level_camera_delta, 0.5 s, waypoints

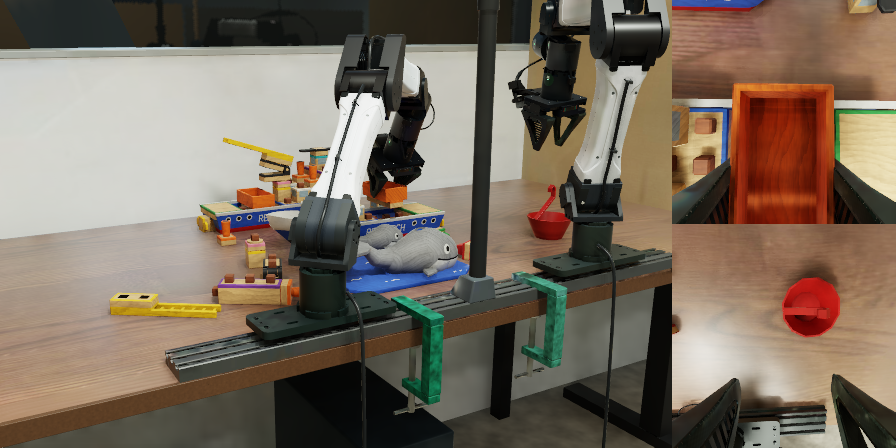R 409 174 1345, -2 98 20, 86 -9 50, 57. L 102 282 1430, -21 87 45, 88 -3 47, 52. Camera 379, 0 24 97, 100 0 0

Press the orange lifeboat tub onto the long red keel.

R500501500500500500499 L500508495498500503489
